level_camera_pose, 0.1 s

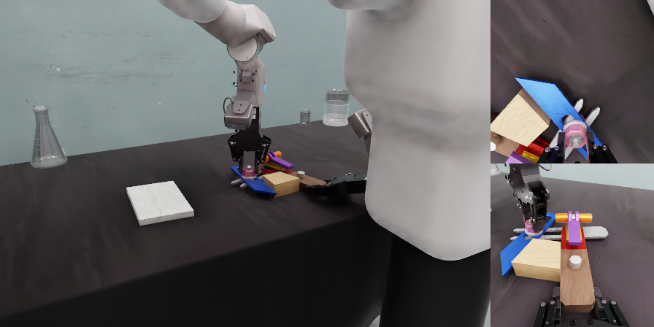R 153 353 840, -66 34 67, 71 0 70, 42. L 9 328 884, -1 100 1, -99 -1 17, 28. Camera 366, 0 34 94, 100 0 0
R538588460434534567571500570042 L502582471499600501401499517028

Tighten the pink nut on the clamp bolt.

R538588460434534567571500570000 L503582470499600500401499514000
